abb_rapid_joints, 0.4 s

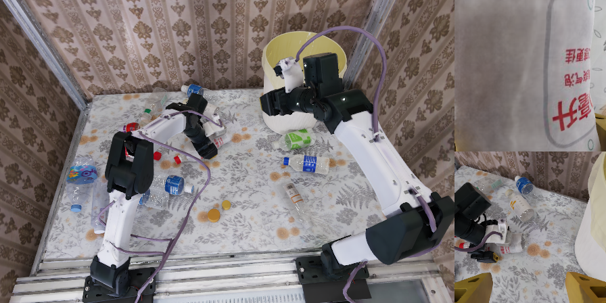R joints 14 82 88 -42 -15 -2, 391 -161 329, 69 44 -58, 46 -88 -12, 54. L joints -30 137 113 -50 13 38, 453 41 24, 12 -31 -94, -91 -41 2, 74. Camera -117 -11 860, 54 -2 -84, -7 -100 -2
T_ROB_R: MoveAbsJ [13.7,82.5,87.5,-41.5,-14.5,-2.2], vmax, fine, tool0;
T_ROB_R: g_MoveTo 54.2;
T_ROB_L: MoveAbsJ [-29.5,137.5,112.6,-50.2,12.8,37.7], vmax, fine, tool0;
T_ROB_L: g_MoveTo 74.2;

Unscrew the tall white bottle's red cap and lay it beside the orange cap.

T_ROB_R: MoveAbsJ [23.2,73.1,75.9,-34.5,-7.2,2.4], vmax, fine, tool0;
T_ROB_R: g_MoveTo 57.3;
T_ROB_L: MoveAbsJ [-29.4,125.8,108.9,-51.8,13.1,35.5], vmax, fine, tool0;
T_ROB_L: g_MoveTo 33.8;
